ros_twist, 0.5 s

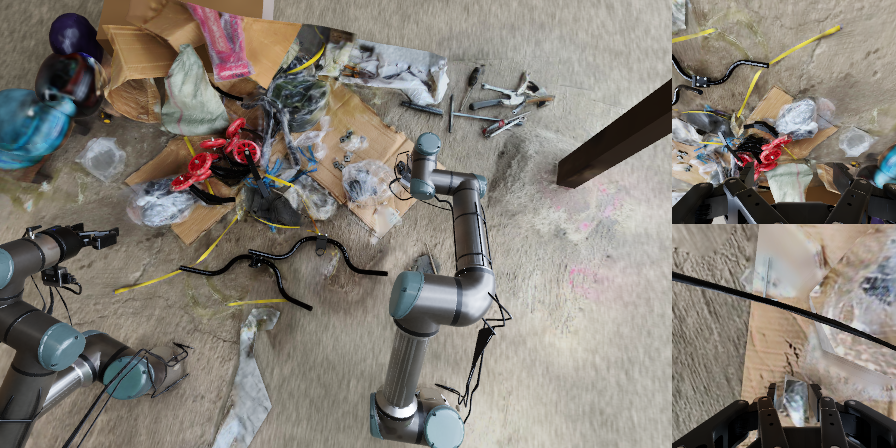R 788 -315 30, 0 0 -100, 48 88 0, 41. L 377 515 430, 50 1 -87, -2 100 0, 88. Camera 228 -118 1344, 26 4 -96, 14 -99 0

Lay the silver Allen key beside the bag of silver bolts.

right_twist: {linear: {x: -0.001, y: 0.001, z: 0.040}, angular: {x: 0.00, y: 0.00, z: 0.00}}
right_gripper: {position: 0.042}
left_twist: {linear: {x: 0.000, y: 0.000, z: 0.000}, angular: {x: 0.00, y: 0.00, z: 0.00}}
left_gripper: {position: 0.088}
